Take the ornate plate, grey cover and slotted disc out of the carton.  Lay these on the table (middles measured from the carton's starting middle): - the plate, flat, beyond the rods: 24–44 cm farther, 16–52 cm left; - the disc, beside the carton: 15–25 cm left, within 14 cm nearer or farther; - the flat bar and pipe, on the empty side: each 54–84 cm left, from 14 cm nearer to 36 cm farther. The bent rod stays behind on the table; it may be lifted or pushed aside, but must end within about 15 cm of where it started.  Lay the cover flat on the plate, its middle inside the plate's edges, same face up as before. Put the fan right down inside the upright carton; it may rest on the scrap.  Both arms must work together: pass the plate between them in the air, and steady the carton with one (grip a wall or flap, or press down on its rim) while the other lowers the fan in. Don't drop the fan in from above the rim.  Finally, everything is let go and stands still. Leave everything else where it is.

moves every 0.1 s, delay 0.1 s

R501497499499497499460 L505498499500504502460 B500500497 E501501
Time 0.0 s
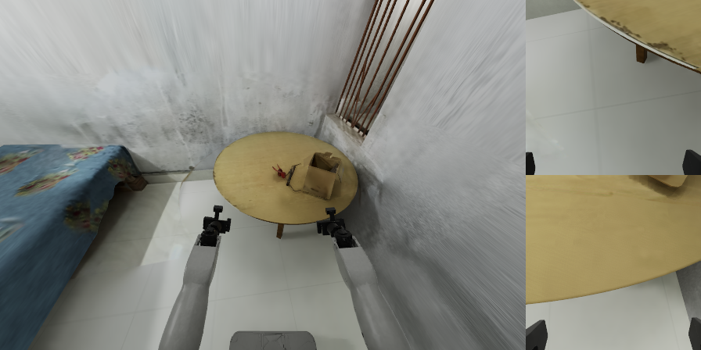C542 R591688361509562578599484501089e583655210 L441685362491560579599516499090e449654210 E500542

R502494497499494498460 L515494500500509503460
R505490495499491496470 L519492498500514506460
R507485494499489495490 L522491497501517508472
R507485491498487495500 L522490496501518510488
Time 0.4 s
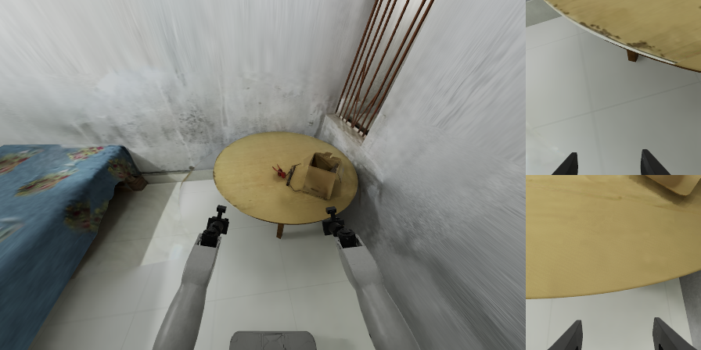C542 R591685360501563578597482513044e592653209 L447684361500561580596523483028e441653209 E500542

R508485491497486494500 L521490496501518510500
R508484492497485494500 L522489497501518509500
R508484492498485494500 L523489497500518509500
R509483493498486494500 L523488498500518509500
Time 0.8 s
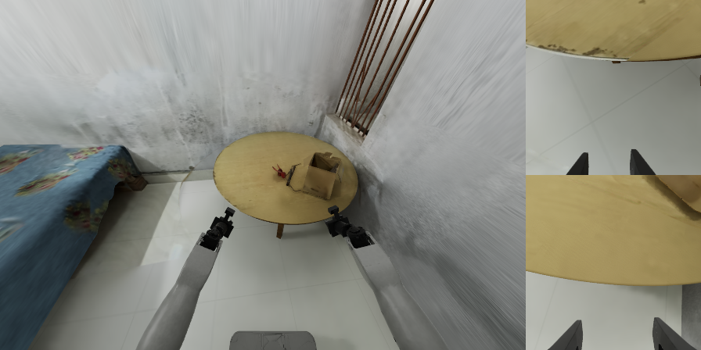C542 R592679357489567574591477534044e609648209 L456683358511563577585534460025e427649210 E500542

R507484492498486494500 L522484500501518509500
R506484493498486494500 L521485500502518509500
R506483493498485494500 L523486498502519509500
R506483493499485494500 L523487498501519509500
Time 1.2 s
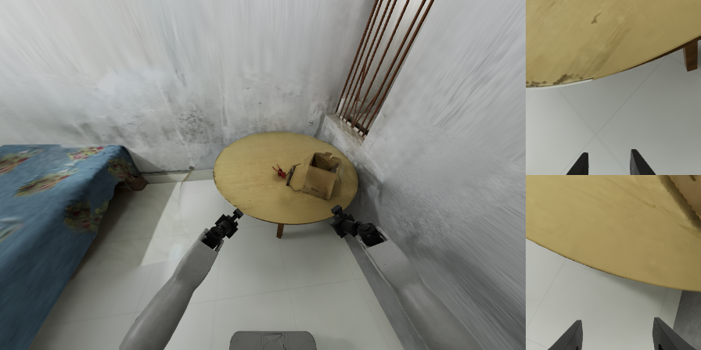C542 R593675353479571567580473553044e625640210 L465679356523564573567543440025e415644215 E500542

R507480495499486494500 L523487498501518509500
R506481495499486494500 L522485500501518509500
R505482495499485495500 L523486499501518509500
R506482495499485494500 L523486499501518509500
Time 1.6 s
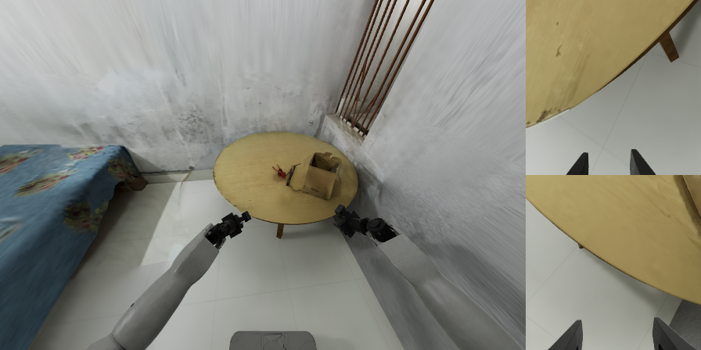C542 R595669351471574561568471568044e638631212 L473677355531568566547549427025e407639222 E500542

R506482494498486494500 L523486499501518509500
R505481494498485494500 L524486499501519508500
R505481495499485495500 L524485500502519508500
R506482495499486495500 L523485499502518509500
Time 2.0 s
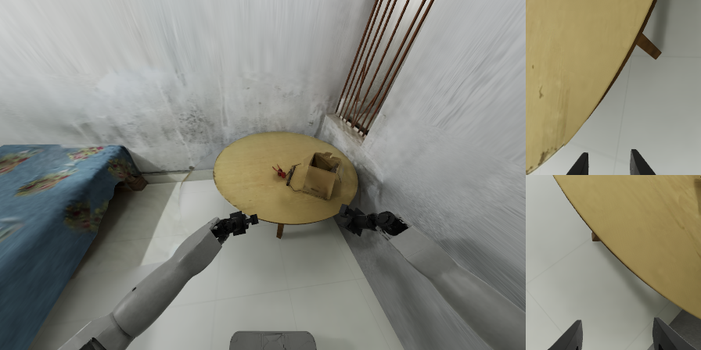C542 R597663347463578550547470583044e649620216 L483674353540573555517553417025e401633232 E500542

R506482495499486494500 L524486498501518509500
R504483494498485494500 L525486498501518508500
R504482495499485495500 L524485500501518508500
R505481496499486495500 L524486499501518508500
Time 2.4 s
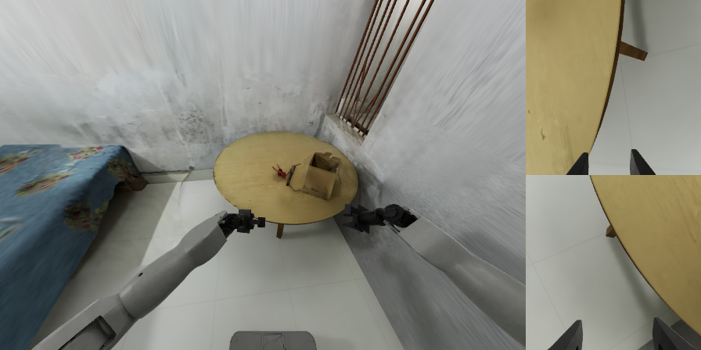C542 R598657344458582539527470592044e656611220 L492671350543579545489553416025e400629242 E500542

R506483495499486494500 L524487499501518508500
R505483495499485495500 L525487499501518508500
R505482496499485495500 L526488498501518509500
R505482496498486495500 L528487498501518508500
